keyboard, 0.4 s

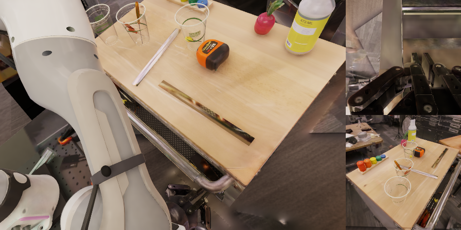R -30 544 63, 52 70 49, -69 1 72, 11. Camera 451, -18 86 47, 98 20 0

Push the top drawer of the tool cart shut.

> d7 f5 w7 i3 l3
